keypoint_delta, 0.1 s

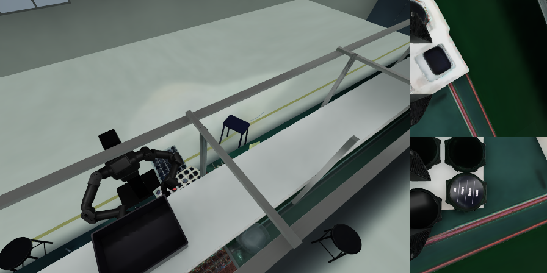R -602 2040 573, 32 94 9, 25 1 -97, 62. L -378 1962 698, 6 91 -42, -99 0 -13, 67. Camera 2054, 0 78 63, 100 0 0

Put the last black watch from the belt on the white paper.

R502498495498499508501500494 L500500500496500500504500501
